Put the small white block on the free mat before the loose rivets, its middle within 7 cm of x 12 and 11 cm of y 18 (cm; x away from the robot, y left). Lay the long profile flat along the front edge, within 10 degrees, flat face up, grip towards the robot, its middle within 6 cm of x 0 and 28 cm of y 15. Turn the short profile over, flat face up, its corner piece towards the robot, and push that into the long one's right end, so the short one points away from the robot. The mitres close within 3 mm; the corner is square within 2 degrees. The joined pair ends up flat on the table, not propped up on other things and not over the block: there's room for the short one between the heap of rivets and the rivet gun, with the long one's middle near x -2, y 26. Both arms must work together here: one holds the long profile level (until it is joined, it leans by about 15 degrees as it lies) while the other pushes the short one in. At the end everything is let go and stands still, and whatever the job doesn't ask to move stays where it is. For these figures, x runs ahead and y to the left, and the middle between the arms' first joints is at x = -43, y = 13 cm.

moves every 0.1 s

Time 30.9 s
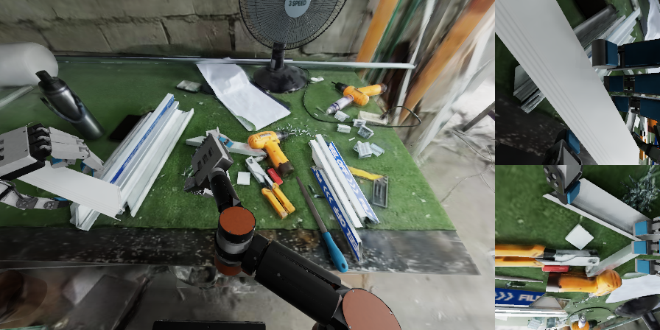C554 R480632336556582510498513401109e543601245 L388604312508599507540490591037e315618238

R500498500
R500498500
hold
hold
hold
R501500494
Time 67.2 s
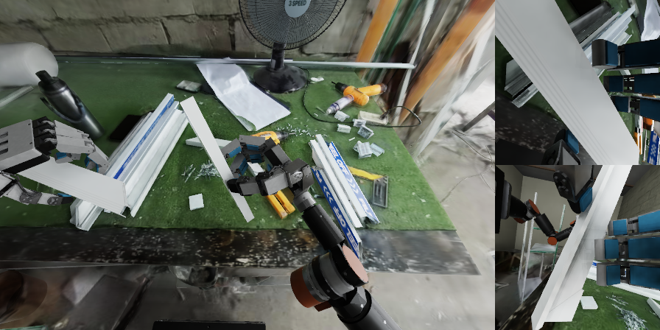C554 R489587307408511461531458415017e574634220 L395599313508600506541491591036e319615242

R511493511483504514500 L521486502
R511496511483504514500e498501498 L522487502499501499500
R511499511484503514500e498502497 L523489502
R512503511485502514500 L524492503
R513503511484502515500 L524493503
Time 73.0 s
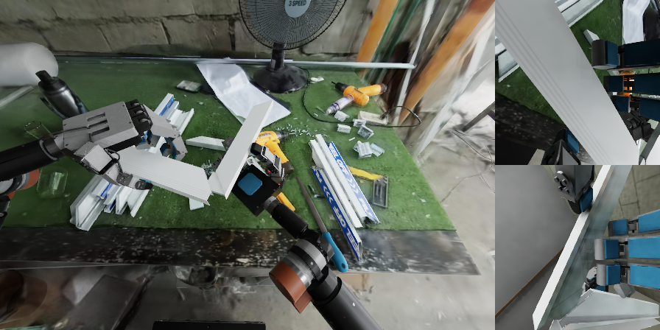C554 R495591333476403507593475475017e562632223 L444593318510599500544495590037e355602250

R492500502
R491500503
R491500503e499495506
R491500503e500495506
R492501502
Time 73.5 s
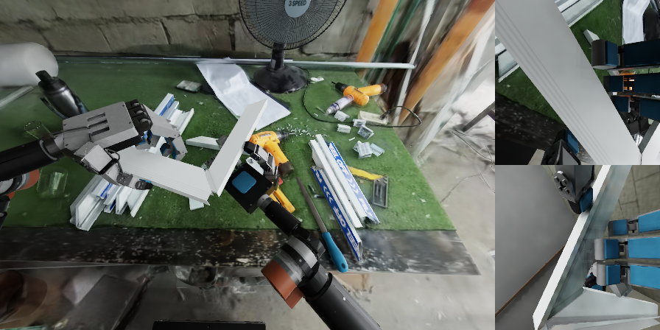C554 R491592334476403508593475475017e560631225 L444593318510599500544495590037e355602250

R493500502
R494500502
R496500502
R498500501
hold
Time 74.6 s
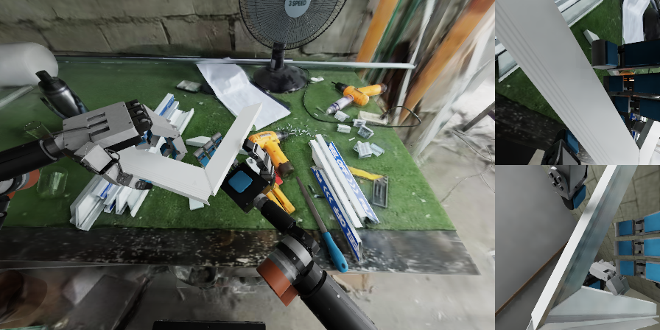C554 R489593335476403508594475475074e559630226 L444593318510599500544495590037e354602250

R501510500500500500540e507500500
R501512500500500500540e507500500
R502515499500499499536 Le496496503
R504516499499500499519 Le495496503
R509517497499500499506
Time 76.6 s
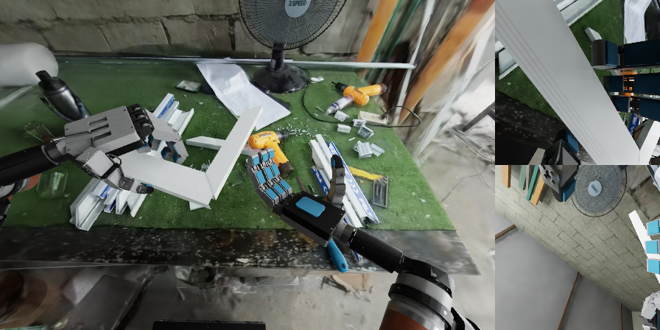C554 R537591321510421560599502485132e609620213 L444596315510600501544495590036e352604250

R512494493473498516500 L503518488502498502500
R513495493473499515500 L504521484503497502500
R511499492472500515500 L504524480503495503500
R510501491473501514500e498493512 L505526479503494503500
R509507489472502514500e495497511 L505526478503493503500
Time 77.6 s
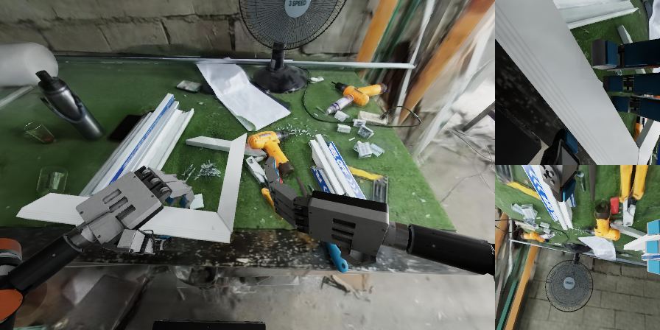C554 R544604307536531588585529455133e611612222 L449620293497599512517489598036e366631218

R491526478471505513500 L506521472500491500500e535515434
R491525477471505513500 L505522472499493498500
R492522477472506513500 L503523479499496498500
R492521478471506512500e491507503 L501524484497498498500
R492517478471505512500e489507505 L499522492497500498500e498505482
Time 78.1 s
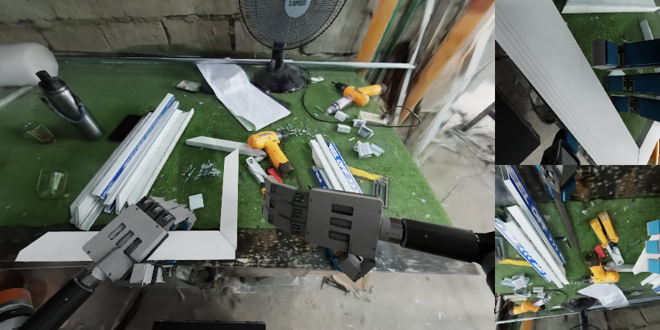C554 R539617294530580552572517433133e607615223 L451631282499599510508490599036e373637195

R492514478471505513500 L499519499498502498500e495505491
R484525481474506510500 L498513501
R475536483477505508500 L498508500
R477532489487503503500 L500504500
R483524496496501499500e485514497
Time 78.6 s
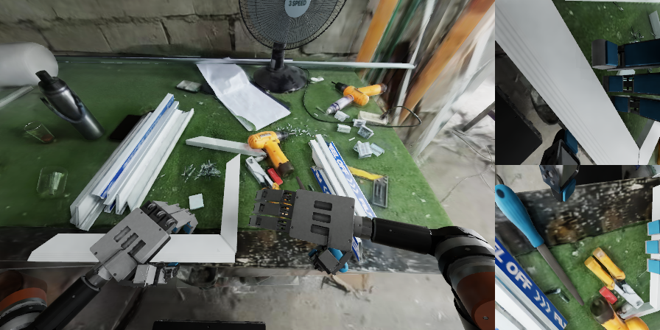C554 R530631287520597516564500423133e603620222 L450636282501600508509492599036e372638193

R491513498e489509499
R497503498
hold
hold
L500500500499500500500
L500501500
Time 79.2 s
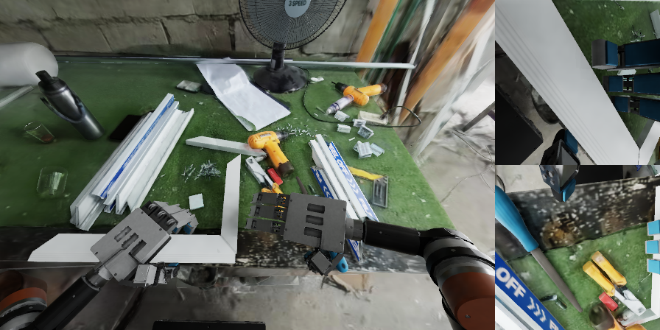C554 R528633287520597515564499423133e600622222 L450636282501600508509492599036e372638193

L499503500497500499500
L499505500496501500500
L500505500496501500500
L500506500495500500500e507497500
L500507501497500500500e505498498
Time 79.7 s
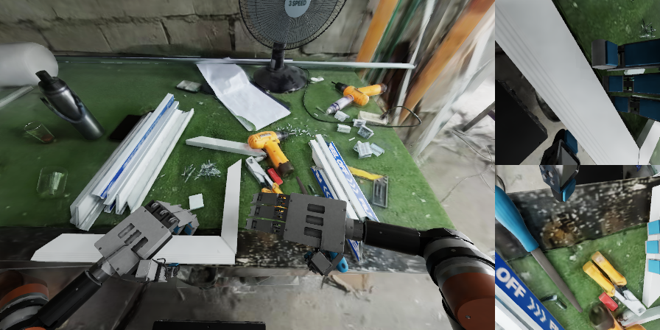C554 R528633287520597515564499423133e600622222 L450639282501600501510499599036e373638194

L501507500
L500506499
L500504500
hold
hold
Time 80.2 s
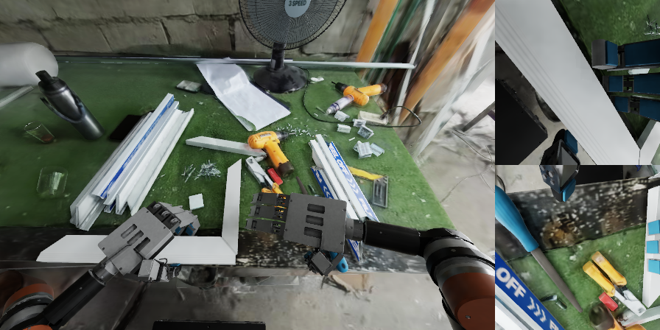C554 R528633287520597515564499423133e600622221 L450641283501600501510499600036e372638193

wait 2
R498504500
R495508499
R493514498
R493518498
R492513497
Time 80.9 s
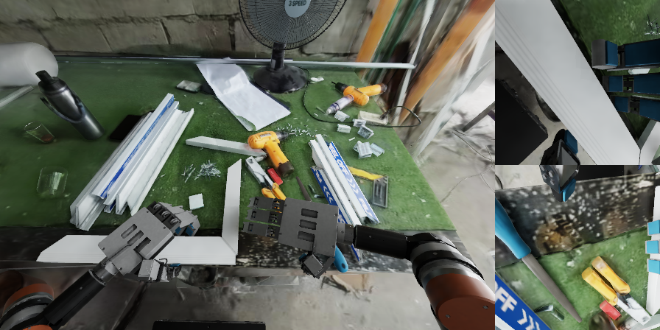C554 R525638286520597515564499423133e599625219 L450641282501600501510499600036e372638193

R492506497
R495502499
hold
hold
hold
R499500499
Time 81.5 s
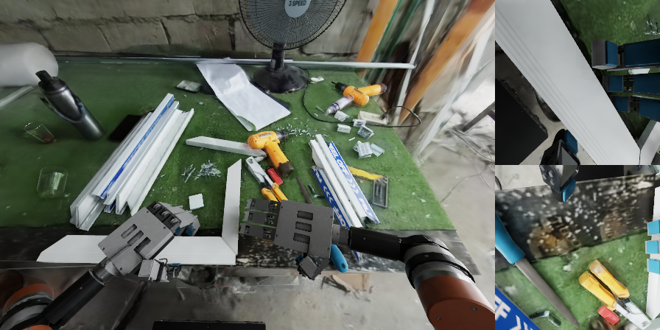C554 R524639286520597515564499423133e598625219 L450641282501600501510499600036e372638193

R498500499
hold
R498500499
R498500499
R498500500
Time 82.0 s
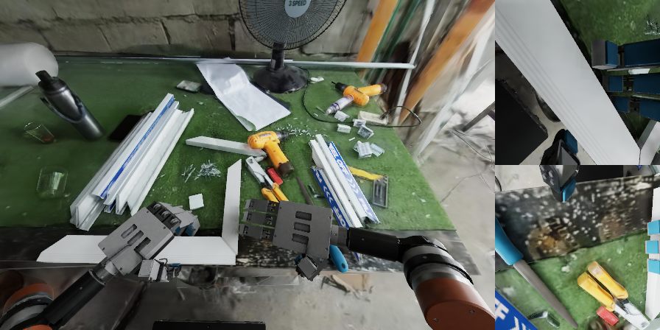C554 R523639285520597515564499423133e597626219 L450641282501600501510499599036e372638193

R498500500
R498500499
R498500499
R498500499
R498500499
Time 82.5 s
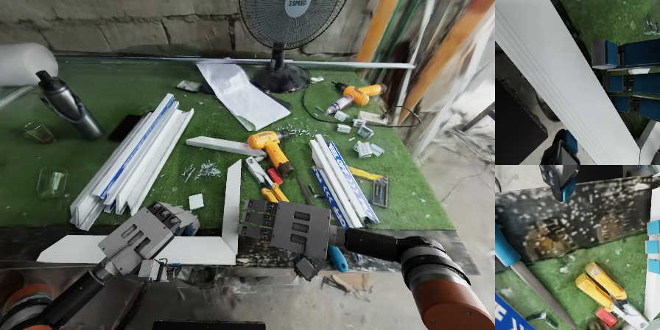C554 R522639285520597515564499423133e597626219 L450641282501600501510499599036e372638193

R498500499
R498500499
R498500499
R498500499
R498500499
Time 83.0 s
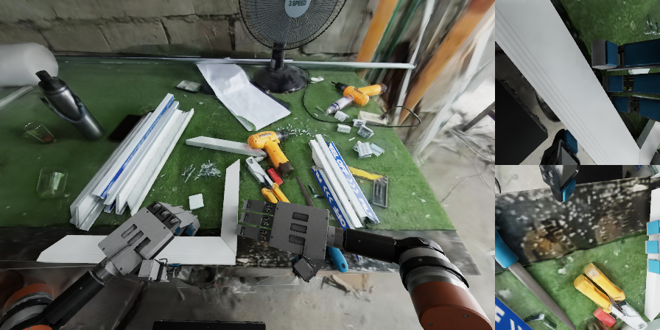C554 R521639285520597515564499423133e597626219 L450641282501600501510499599036e372638193

R497500499
R500500500
R500500500
R500499500
hold
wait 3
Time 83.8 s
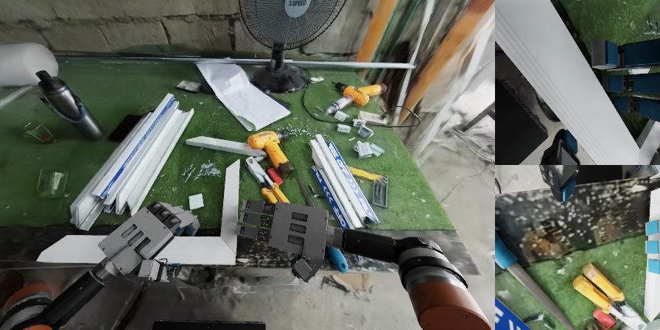C554 R521639285520597515564499423132e597626219 L450641282501600501510499599036e373638193

L500500500499500500540
L500500500499500500540
L500499500500500500531
L500500500500500500519
L500500500500500500509
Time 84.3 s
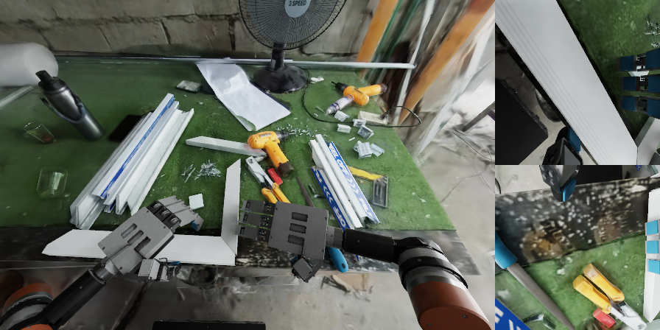C554 R521639285520597515564499423132e597626219 L450641283501600500510500600084e373638193

hold
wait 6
R501500499
R503500497
R503500493
R502500489
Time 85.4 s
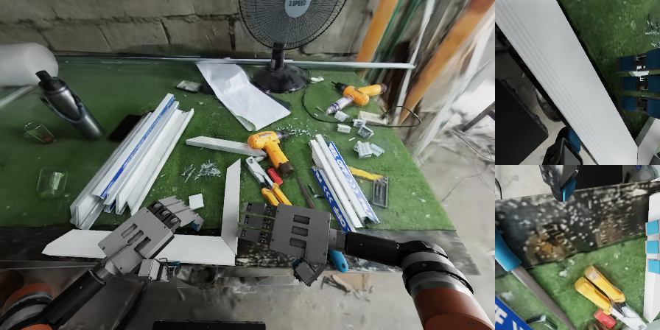C554 R521639282520597515564499424132e597626218 L450641283501600500510500600084e373638193

R499501490
R497501492
R496500496
R495500499
R495500500
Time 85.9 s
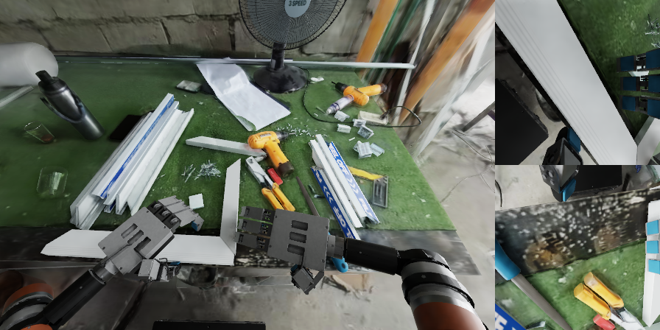C554 R520639280520597515564499423132e597627216 L450641283501600500510500600084e373638193

R495500500
R495500500e492504500
R496500499e492505500
R497500499
hold
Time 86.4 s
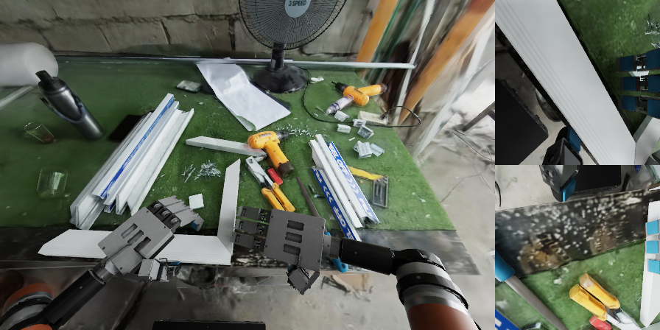C554 R518639280520597515564499423132e595628217 L450641283501600500510500600084e373638194

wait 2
R504500501 L500497499498501499500
R507500502 L500495499497503499500
R514497504 L500488498495505499500
R520493506 L500482496493507498500
R519482506 L502476490492509496500
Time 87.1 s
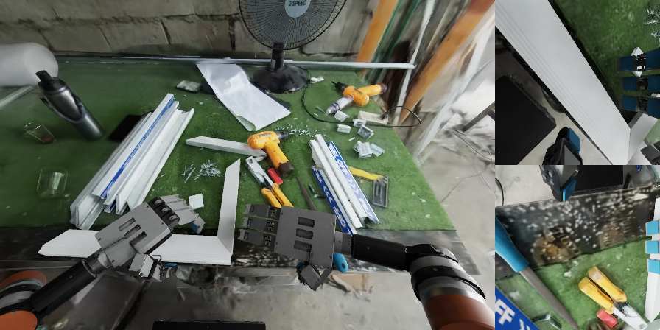C554 R524637281520597515564499424133e598627218 L451635280503599490520510598084e373636201

R515472505 L502475485491510497500
R512472505 L502479485492508498500
R510475504e500491512 L503482485494506497500e496495518
R507483503e497495508 L502489489496504498500e492498514
R503489502 L500495495499503500500
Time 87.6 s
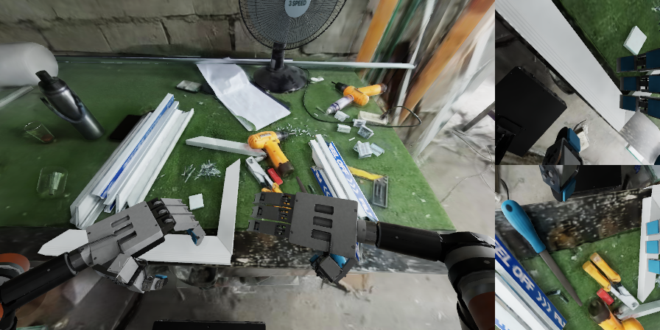C554 R529625283520597515564499423133e600621223 L452626272505597477532520592085e373633209

R502495501 L501497497
hold
hold
hold
hold
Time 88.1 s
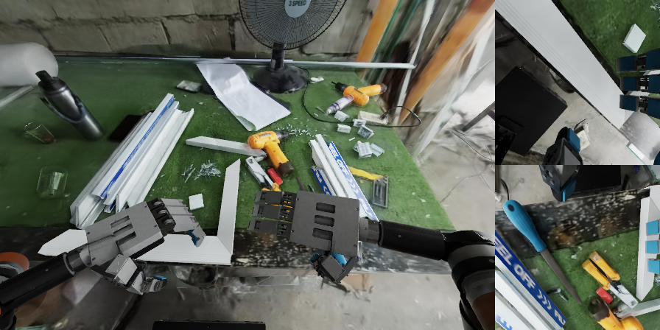C554 R530624283520597515564499423133e600621223 L452626272505597477533520592085e373633210

hold
hold
hold
hold
hold
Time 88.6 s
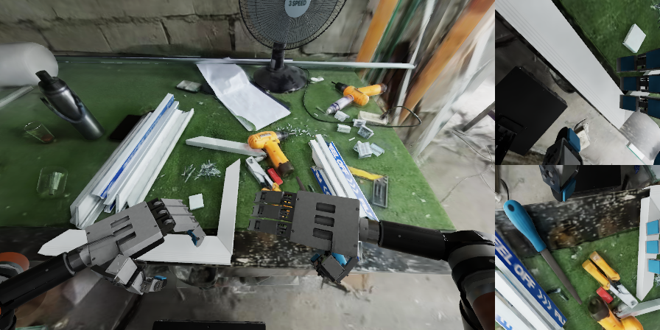C554 R530624283520597515564499423133e600621223 L452626272505597477533520592085e373633210

hold
hold
hold
hold
hold
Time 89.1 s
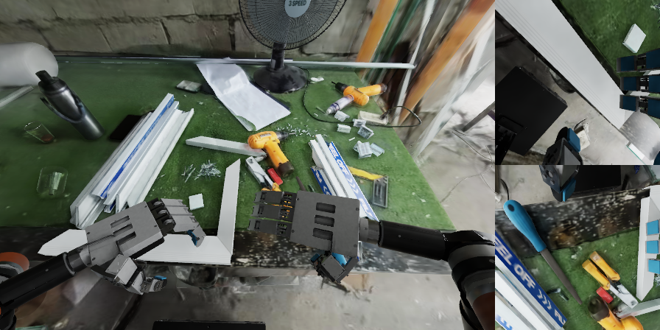C554 R530624283520597515564499423133e600621223 L452626272505597477533520592085e373633210

done
